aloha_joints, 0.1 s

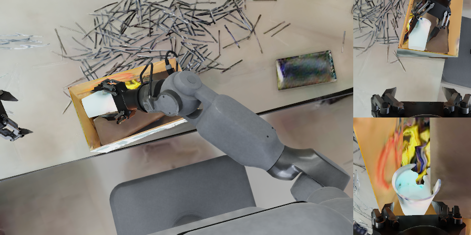R joints -48 76 -10 93 147 9 51, 420 152 76, 24 72 -65, -89 -10 -44, 72. L joints 106 43 -38 -99 -66 10 43, 403 310 210, -3 -28 -96, -96 -25 10, 87. Camera 152 7 1199, 16 -4 -99, -25 -97 0
[1.843, 0.744, -0.663, -1.736, -1.149, 0.176, 0.757, 0.99, -0.834, 1.323, -0.180, 1.618, 2.566, 0.165, 0.897, 0.82]

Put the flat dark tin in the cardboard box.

[1.843, 0.744, -0.663, -1.736, -1.149, 0.176, 0.757, 1.00, -0.834, 1.323, -0.180, 1.618, 2.566, 0.165, 0.897, 0.89]
